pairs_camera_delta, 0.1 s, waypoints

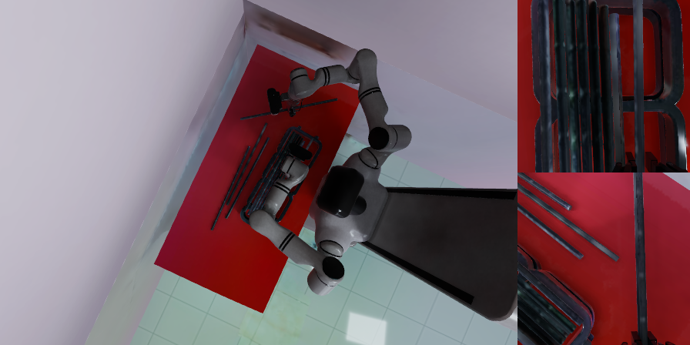R 134 -278 1216, 0 5 100, -20 -98 5, 11. L 146 15 1264, 9 10 99, 85 51 -13, 19. Camera 1326, 0 -4 -100

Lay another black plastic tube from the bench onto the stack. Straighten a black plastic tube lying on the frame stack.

R: rotation rx=-0.1 ry=+0.0 rz=+0.1 grip=-11 | L: position x=+0 y=-1 z=-30 rotation rx=+0.0 ry=+0.0 rz=-0.2 grip=-1
